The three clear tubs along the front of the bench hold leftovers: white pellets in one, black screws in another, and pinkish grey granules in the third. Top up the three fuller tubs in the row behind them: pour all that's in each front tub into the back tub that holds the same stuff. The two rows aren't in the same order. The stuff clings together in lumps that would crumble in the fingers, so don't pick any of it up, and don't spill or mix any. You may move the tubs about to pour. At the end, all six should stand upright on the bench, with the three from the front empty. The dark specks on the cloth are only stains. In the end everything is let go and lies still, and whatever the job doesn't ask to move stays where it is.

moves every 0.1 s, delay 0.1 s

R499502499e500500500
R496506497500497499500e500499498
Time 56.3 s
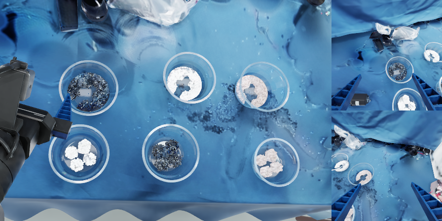C572 R650660303466558574591501541101e649636193 L470660297519559579597500476101e461640182

R491513492499494498500e500499496
R488520488498491497500e499498494
R485525484498489496500e499498493
R482529480499487497500e498497491
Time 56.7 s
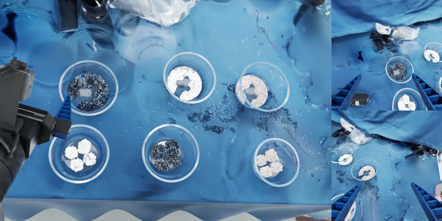C572 R645666300461559570586498551101e648636191 L470660297519559579597500476101e461640182

R479532476499485497500e498497489
R477534473499485497500e498496488
R475533470500484498500e497496487
R475533466500484498500e497495487
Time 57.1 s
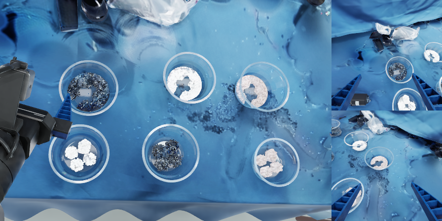C572 R636678291449561560572492569101e648634187 L470660297519559579597500476101e461640182

R474533464501484499500e497495486
R473530462502485500500e496494486
R475528462502486500500e496494486
R476525462502487501500e496494488
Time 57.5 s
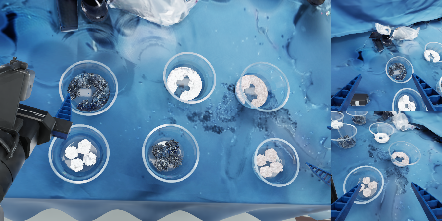C572 R625690277437561549553488584101e646632182 L470660297519559579597500476101e461640182

R477522463503488501500e497494488
R479519465503489501500e497494489
R482516468503491502500e497495490
R485512473503493502500e497496492
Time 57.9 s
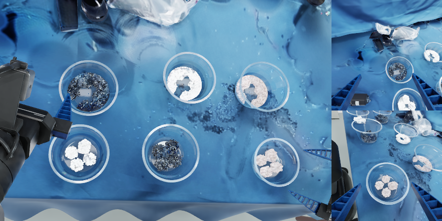C572 R615698263429557540537482591101e645630178 L470660297519559579597500476101e461640182

R487510477501495501500e497496493
R490507482501496501500e498497494
R494504489e499498497
R498502495e499499498
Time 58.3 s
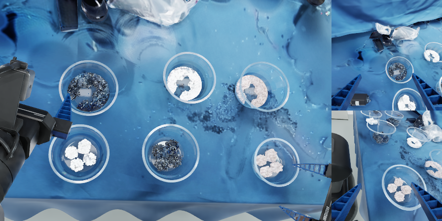C572 R610701255425555537531480593101e644629175 L470660297519559579597500476101e461640182

hold
hold
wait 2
R496508502500500500460
R491515505500500500460
